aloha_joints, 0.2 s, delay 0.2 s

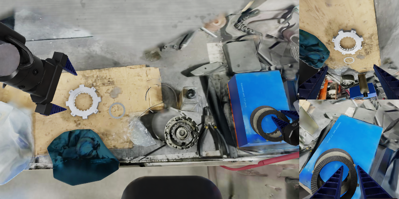R joints -84 -133 98 -126 -133 30 -134, 321 -373 102, 57 36 -74, 51 -86 -2, 34. L joints 70 135 83 -90 130 75 -8, 397 233 136, 1 -30 -95, 96 -27 10, 103. Camera 145 6 944, 27 -1 -96, -2 -100 0
[1.223, 2.363, 1.443, -1.567, 2.272, 1.302, -0.133, 0.99, -1.462, -2.316, 1.703, -2.197, -2.318, 0.527, -2.330, 0.32]

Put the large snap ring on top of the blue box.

[1.223, 2.363, 1.443, -1.567, 2.272, 1.302, -0.133, 1.00, -1.471, -2.369, 1.589, -2.203, -2.316, 0.669, -2.274, 0.21]
